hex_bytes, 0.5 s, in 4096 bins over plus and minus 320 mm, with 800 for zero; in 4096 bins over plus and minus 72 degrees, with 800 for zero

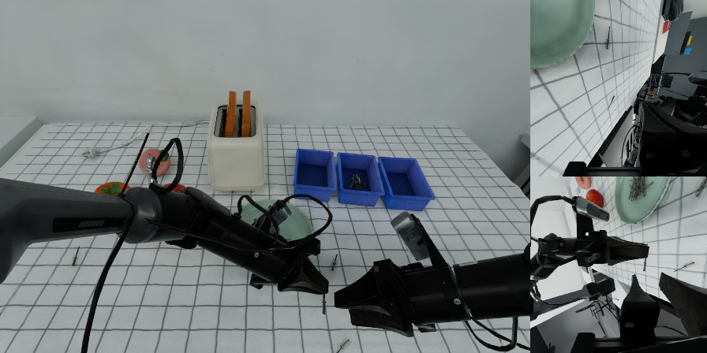R 123 379 163, -78 62 13, 61 79 -11, 37. L 89 407 208, 83 54 -15, 54 -84 -7, 1. Camera 513, 1 67 74, 100 -2 0

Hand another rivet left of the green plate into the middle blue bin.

7FB7FE8007FF7FA8039FD8017FB7FF800800800FFF
